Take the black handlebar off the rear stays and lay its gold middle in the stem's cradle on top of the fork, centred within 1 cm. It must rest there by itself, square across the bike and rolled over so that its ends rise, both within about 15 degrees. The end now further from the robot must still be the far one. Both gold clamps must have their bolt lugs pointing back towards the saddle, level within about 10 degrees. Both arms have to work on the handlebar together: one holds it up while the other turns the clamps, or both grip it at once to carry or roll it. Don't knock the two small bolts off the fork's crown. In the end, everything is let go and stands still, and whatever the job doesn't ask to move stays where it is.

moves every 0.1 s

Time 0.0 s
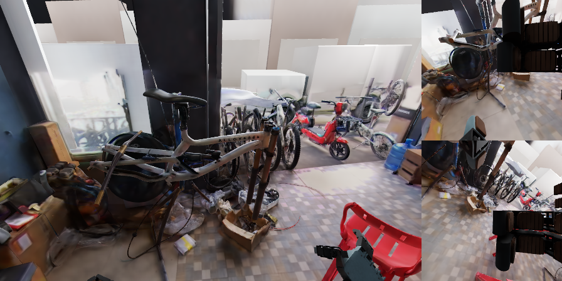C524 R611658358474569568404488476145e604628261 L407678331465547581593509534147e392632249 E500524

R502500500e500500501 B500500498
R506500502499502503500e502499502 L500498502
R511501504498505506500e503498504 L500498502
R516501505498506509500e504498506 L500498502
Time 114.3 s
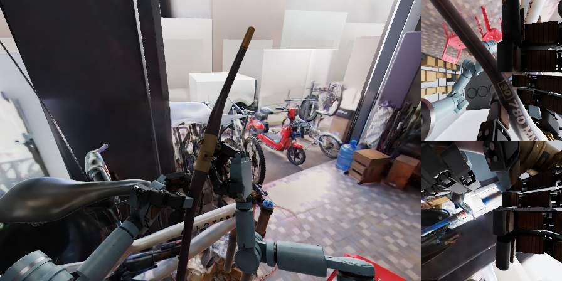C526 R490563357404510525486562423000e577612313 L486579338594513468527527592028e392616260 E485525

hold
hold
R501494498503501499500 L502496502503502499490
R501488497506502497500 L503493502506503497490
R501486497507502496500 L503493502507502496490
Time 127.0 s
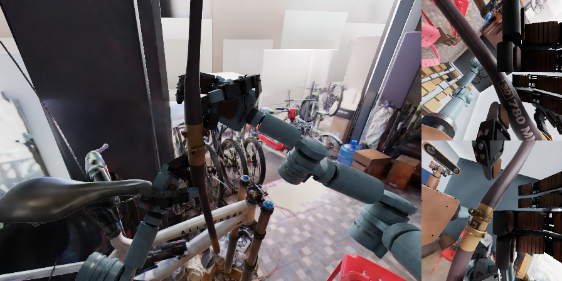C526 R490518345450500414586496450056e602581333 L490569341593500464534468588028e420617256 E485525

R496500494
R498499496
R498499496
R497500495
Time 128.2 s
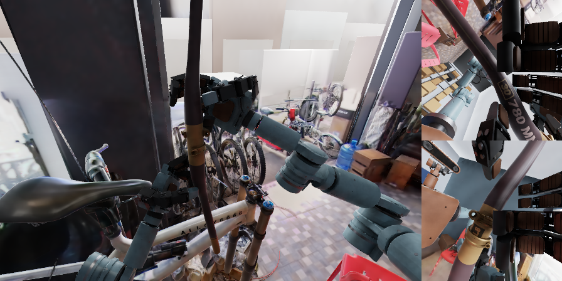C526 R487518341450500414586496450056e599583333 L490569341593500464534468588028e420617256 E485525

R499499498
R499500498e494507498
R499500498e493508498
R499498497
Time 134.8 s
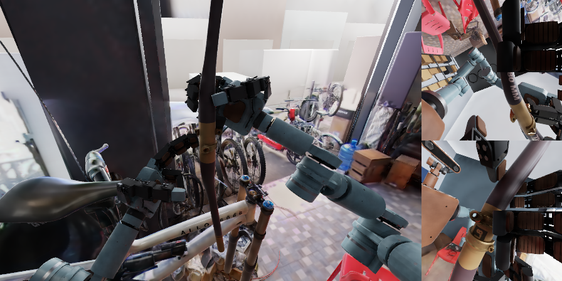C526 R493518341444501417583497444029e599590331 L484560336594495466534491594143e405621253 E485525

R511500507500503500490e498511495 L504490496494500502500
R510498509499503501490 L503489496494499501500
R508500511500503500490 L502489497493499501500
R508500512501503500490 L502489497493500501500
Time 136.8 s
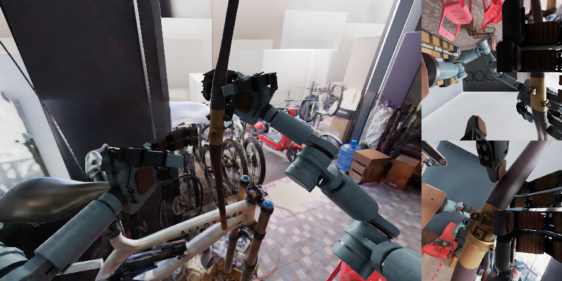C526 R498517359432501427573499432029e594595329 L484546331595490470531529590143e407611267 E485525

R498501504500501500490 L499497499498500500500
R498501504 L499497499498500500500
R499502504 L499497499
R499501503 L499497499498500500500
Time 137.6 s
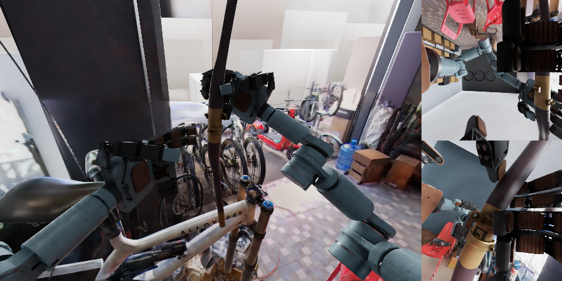C526 R497517362431500428572500431029e593595329 L483544331595489471531533589143e408608269 E485525

R499502502 L499498500
R499501503 L499498500499500500500
R499501503 L499498500
R499502503e490505497 L500498499499500500500
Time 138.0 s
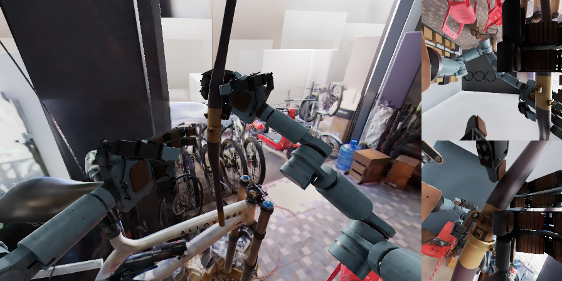C526 R497517363430501428572500430029e592595329 L483543331595489471531535588143e408607270 E485525

R499501503500501499490e490506497 L500498499498500500500
R499500502 L499497499
R499502502 L499498499499500500500
R500502501 Le497495504
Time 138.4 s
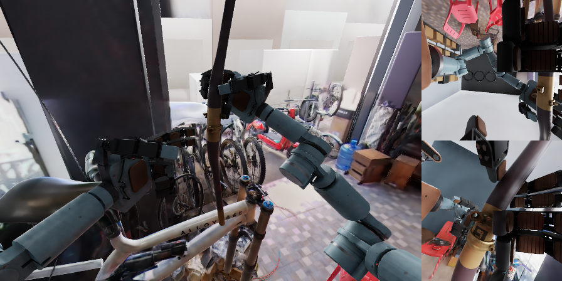C526 R497517364430501429571500430029e590596329 L482543330595488472531537588143e409606271 E485525

Le496496503
hold
hold
hold
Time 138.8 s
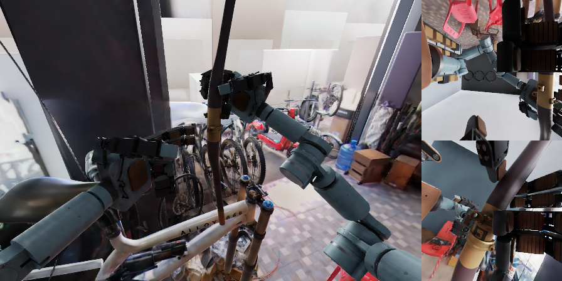C526 R497517364430501429571499430029e590596329 L482542330595488472531537588143e408605272 E485525

hold
hold
hold
L504499500500500501500
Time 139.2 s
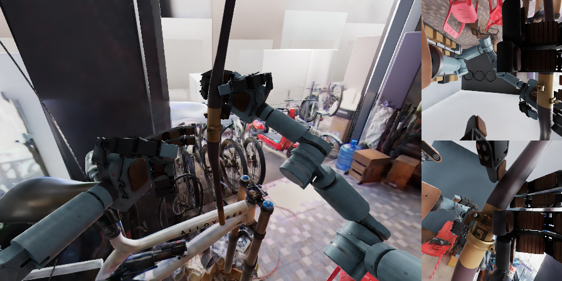C526 R497518364430501429571499430029e590596329 L483542330595488471531537588143e408605272 E485525

L507499500500500502500
L507499500500500502500
L506499500500500502500
L505498499500500502500
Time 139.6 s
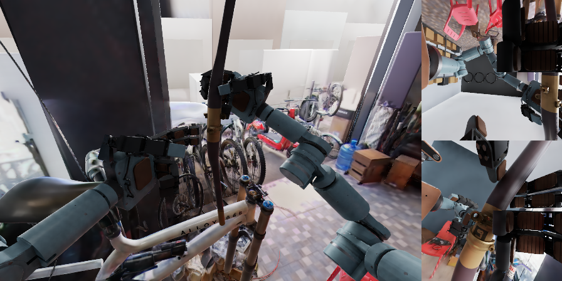C526 R497518364430501429571499430028e589596328 L485542330595491471530538588143e410603273 E485525

L505499500
Re494503498 L505499501
Re494503498 L504499500
L503500500
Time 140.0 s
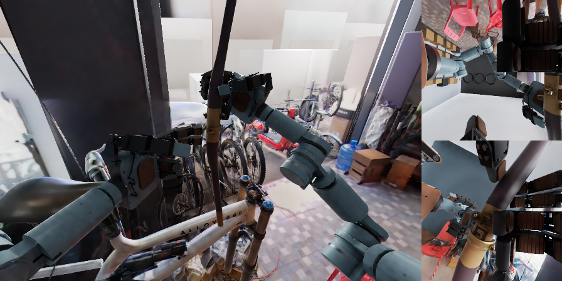C526 R497518364430500428572499430028e588597328 L487542330596492472529538588143e411602273 E485525

L503500501
L502500501
R500500501500503500490 L502500499e496497502
R500499500500504500490 L502500498e496497502
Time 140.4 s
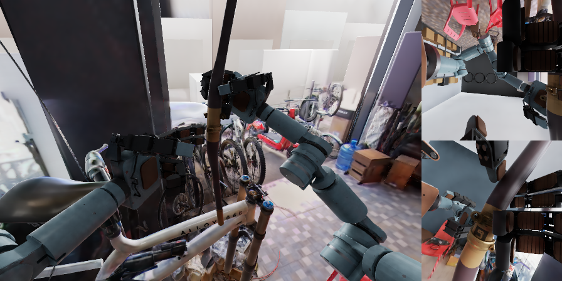C526 R497518364428501430570499428028e587597328 L488542330595491471530538587143e411602274 E485525

R499500500500504500490 L502500498
R499500500500504500490 L502500499
hold
R500500500500505500490 L501500499501499500500
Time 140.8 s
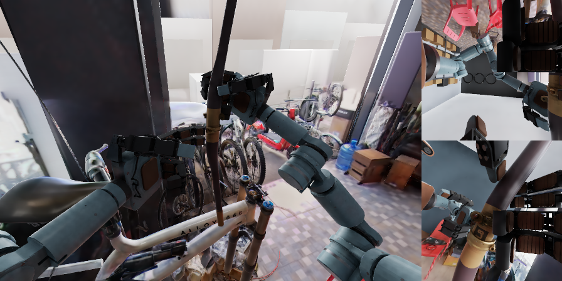C526 R497518364424501435565499424028e584599326 L489542330596492472529538588143e411601274 E485525

R501500500500508500490e482509492 L502500498
R500499499500505501490 L502500498
R499499500500505501490
R499500500500508500490 L502500499
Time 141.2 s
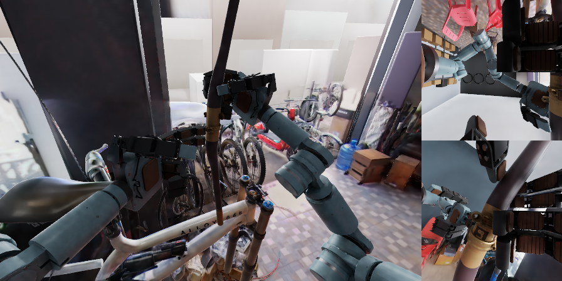C526 R497517364418501443557500418028e578602324 L489542329596492472528537588143e412602273 E485525

R500500499499505500490
R500501500499505500490 L501500499
R500501501500507499490 L502501499
R499500499500505500490
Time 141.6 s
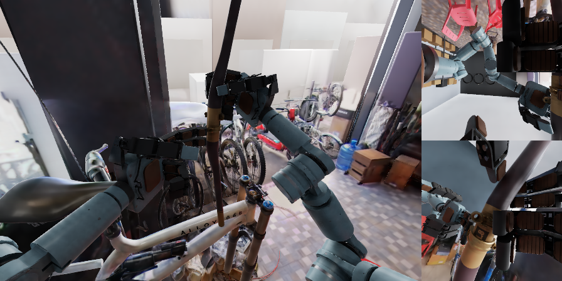C526 R497517365413501451549499413028e574603321 L490543329596492472528537588143e412602273 E485525

Re492502496
hold
hold
hold
hold
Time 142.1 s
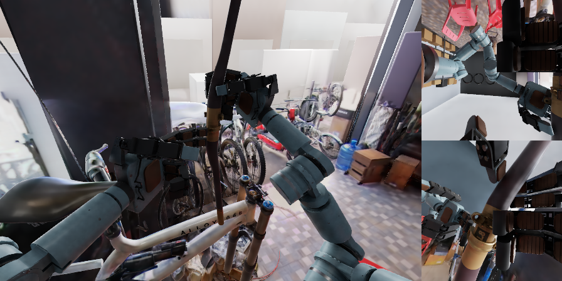C526 R497517364412501452548500412028e571604320 L490543329596492472529537588143e412602273 E485525

R500500501500505499490 L501498500501499501500
R500500501500509499490 L502498500
R500499499500510500490 L503499499
R500500500500510501490 L503500499501499501500
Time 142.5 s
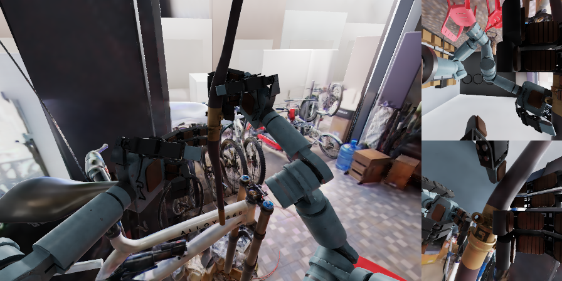C526 R497517365407501464536500407027e567604318 L491542329596494473527537589143e413602273 E485525

R499500500500510500490 L503501499
R499500500500509499490 L503501499
R500500499500505500490
R500501500500505500490 L501500500
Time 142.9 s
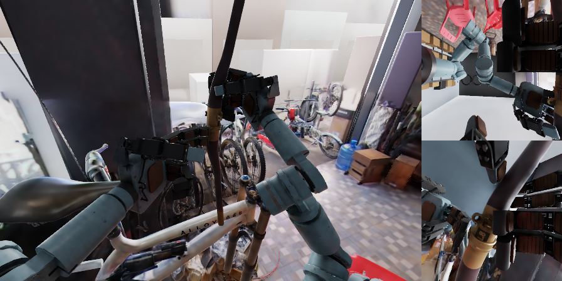C526 R497517365403501475525500403027e562605315 L492543328596495474526536589143e414601273 E485525

R500500500500507500490 L502500500501499499500
R499500500500506500490
R499500500500506500490 L502501499e497497502
R500500501499507500490 L502501500e496497503
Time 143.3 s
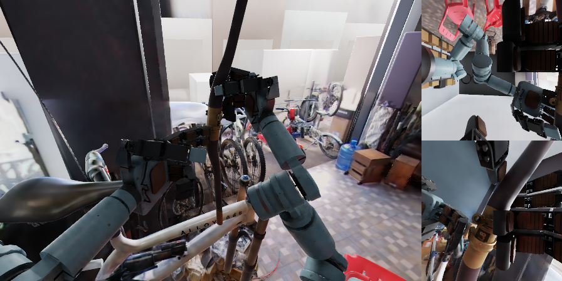C526 R498517364401500486514500401026e559604314 L493543328596493474526535590143e414602273 E485525

R499500500500506500490e499495504 L502500500
R499500500500507500490e501494505 L502500500
R500500500500508499490 L502500500501499500500
R500500499500506499490 L502501500
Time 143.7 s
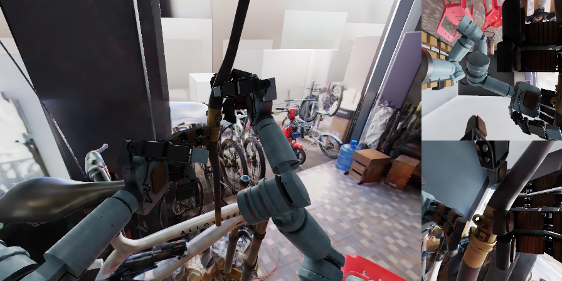C526 R498518365400501497503500400025e557602314 L494543328597494476525535590143e414601273 E485525

R499500500500506500490 L502501500
R500499501500507500490 L502500500
R500500500500506500490e498493504
R499500500500503500490e501495505
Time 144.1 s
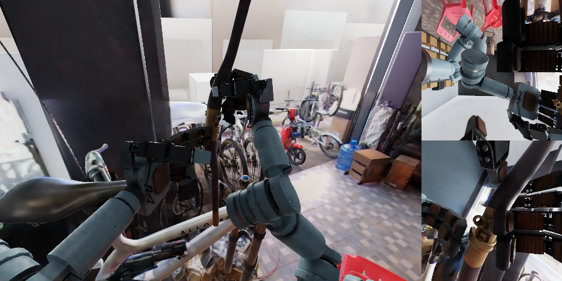C526 R497517364400499504496499400024e555601314 L494543328597494476525534590143e415602273 E485525

hold
hold
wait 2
L495499498
L489499497500499501500
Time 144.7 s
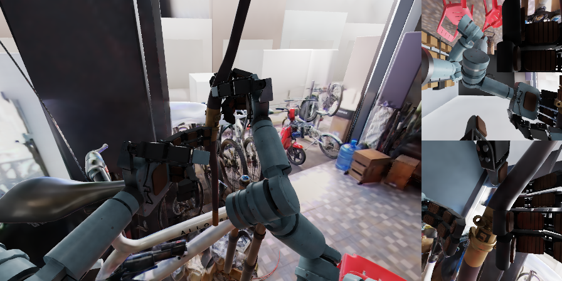C526 R497517364400500505495500400024e555600314 L494543328597494475525534590143e414602273 E485525

L487498496499499502500
L487497496
L490497497500500501500
L492498503499500502500
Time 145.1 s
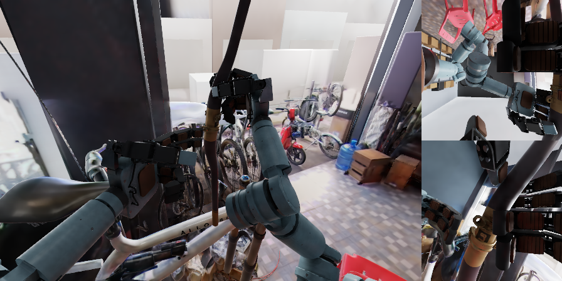C526 R497517364400500505495500400024e555600314 L488543326597496476524536590143e411601274 E485525

L491498509
L490498510500500501500e486492507
L490498510499500502500e486491508
L491498508
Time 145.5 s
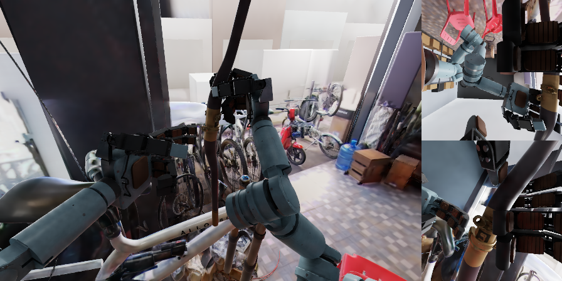C526 R497517364400500505495500400023e555600314 L484542330597498476523538589143e407598277 E485525

L497498508500499501500
L502499510
L503499509499500501500
L502499508
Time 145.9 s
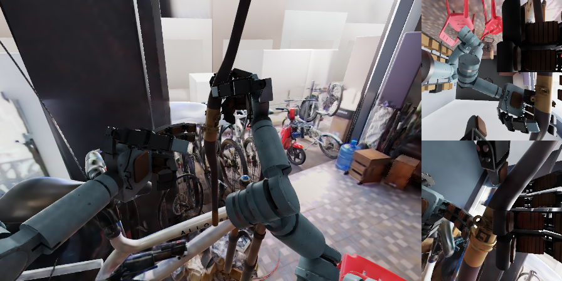C526 R497517364400500505495500400023e555600314 L484542334597500477521539589143e406597278 E485525

L502498507
L502499504
L503500502
L505500500
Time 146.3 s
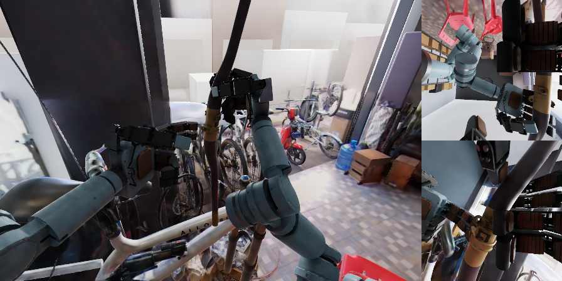C526 R497517364400500505495500400023e555600314 L485542336597499477522540589143e407596278 E485525

L505500500
L505500500
L504500500
L503500499
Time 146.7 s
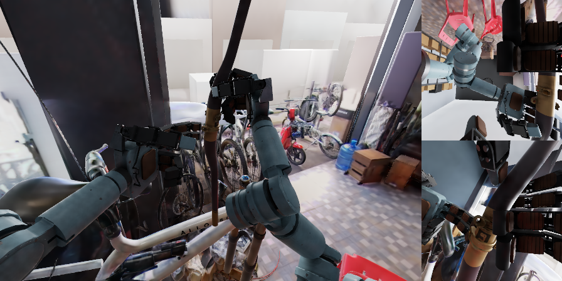C526 R497517364400500505495500400023e555600314 L487542336597500477522540589143e409596278 E485525

L503500499e500496502
L503500499
L503500499
L502500499
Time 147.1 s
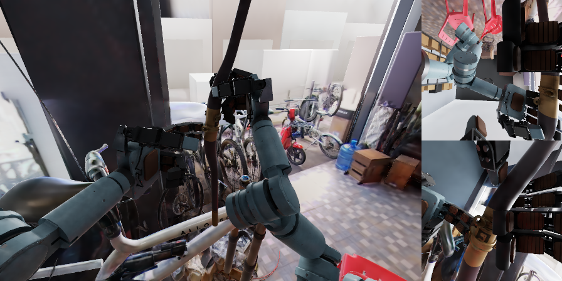C526 R497517364400500505495500400023e555600314 L489542336597500477522539589143e409595278 E485525

L502500499
L502499498
L501500498
L501500498
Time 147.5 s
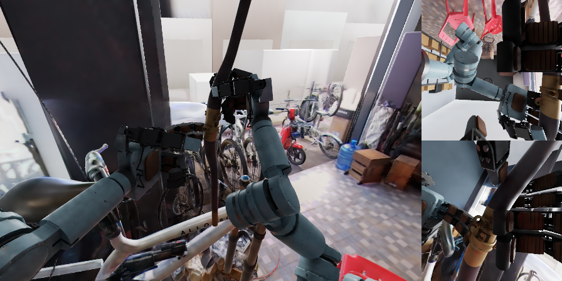C526 R497517364400500505495500400023e555600314 L489542335597500477522539589143e409595278 E485525

L501500498
hold
L501500499
L501500498
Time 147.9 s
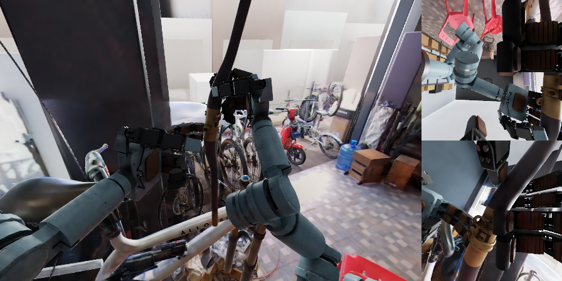C526 R497517364400500505495500400023e555600314 L489542334597500477522539589143e410595278 E485525

L501500498
L502500498
L502499497
L501499498
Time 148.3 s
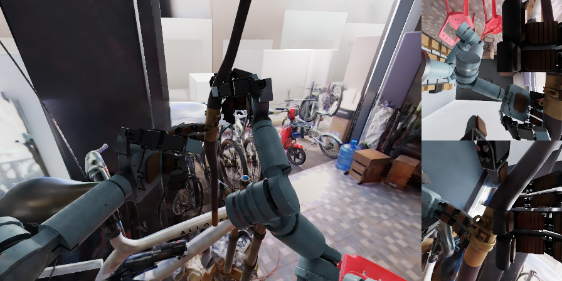C526 R497517364400500505495500400023e555600314 L490542334597500477522539589143e410595278 E485525

hold
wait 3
L501500498500500501500
L502501497500500502500
L502500498
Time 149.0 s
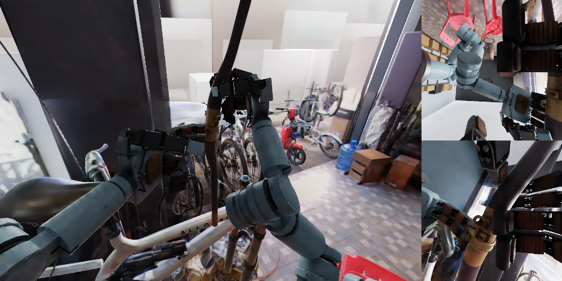C526 R497517364400500505495500400023e555600314 L491543333597501477521540589144e411595278 E485525

L502500498
L502500498
L502500499
hold
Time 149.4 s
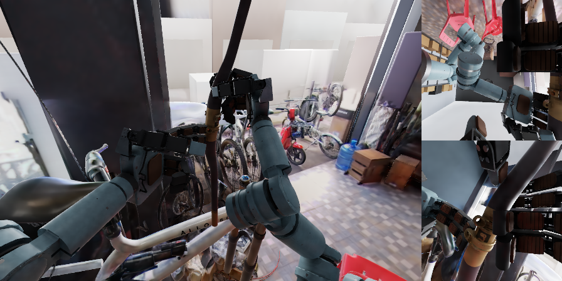C526 R497517364400500505495500400023e555600314 L491542332597501477521540589144e411595278 E485525

L502500499
L502500499
L502500499
L502500499
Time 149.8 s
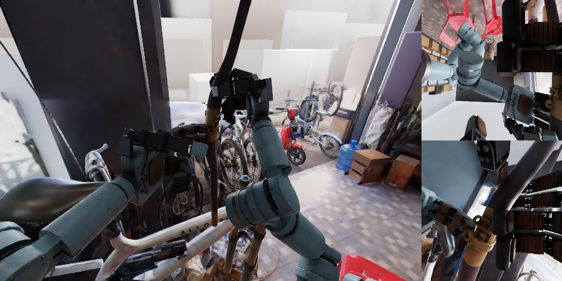C526 R497517364400500505495500400023e555600314 L492542331597501477521539589144e412595278 E485525

L502500499
L502500500
L502500500
L502500499
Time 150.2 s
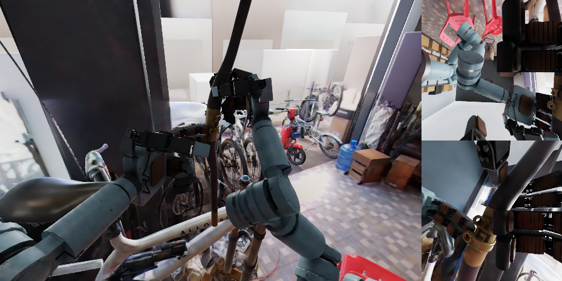C525 R497517364400500505495500400023e555600314 L493542331597501477521540589144e413595278 E485525

L502500500
L502500500
L502500500
hold
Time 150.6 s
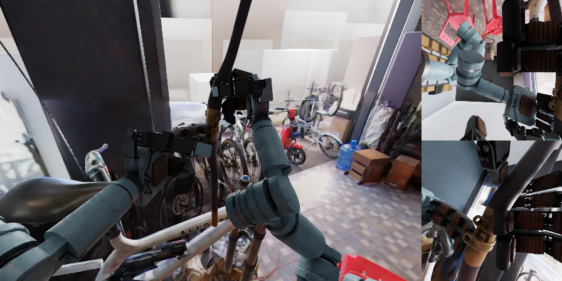C525 R497517364400500505495500400023e555600314 L494543331597501477521540589144e413595278 E485525

hold
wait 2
L502500500
L504500500
L504500500
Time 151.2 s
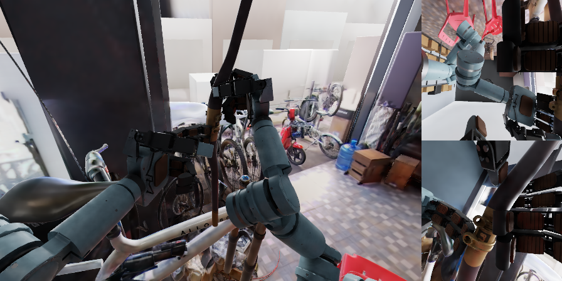C525 R497517365400500506494500400023e555600314 L495543332597501477521540589144e414594278 E485525

L503500501
hold
hold
L496499495
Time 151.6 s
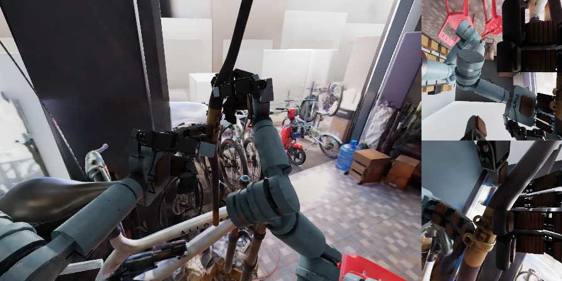C525 R498517365400501506494500400023e555600314 L495543331597501477521540589144e414594277 E485525

L492499491
L493499493
L490500496
L487500497
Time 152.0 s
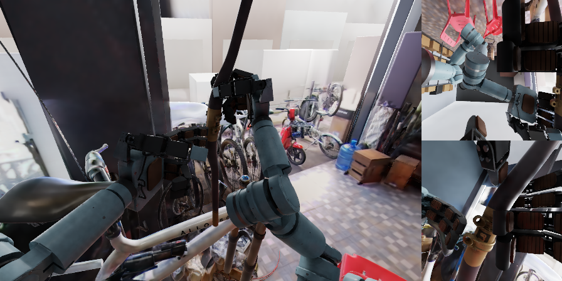C525 R498517365400501506494500400023e555600314 L492543328597501476521540589144e412595277 E485525

L487501498501500500500e484501502
L487501498e482501502
L491501499
L493501505502500500500
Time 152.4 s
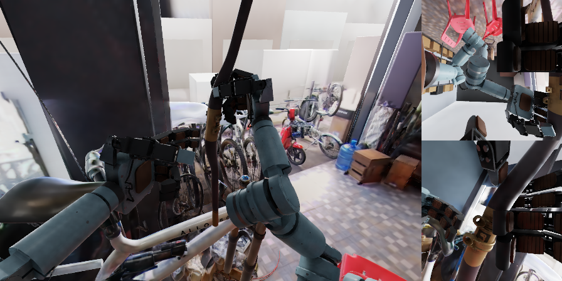C525 R498517365400501506494500400023e555600314 L487543328597502476522538590144e406596278 E485525

L492503509504500500500
L491505510504500500500
L491505510503500500500
L490504510503500500500
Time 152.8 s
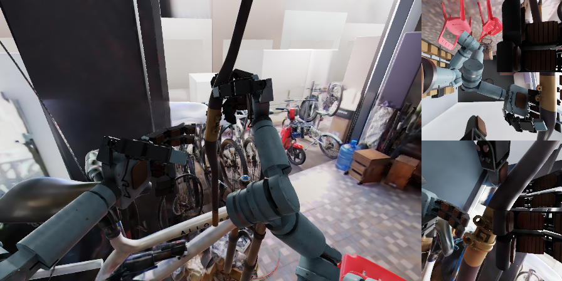C525 R498517365400501506494500400023e555600315 L483544331597503476522532592144e400599276 E485525

L490504510504500500500
L490505511503500500500
L494504507
L498503508503500500500
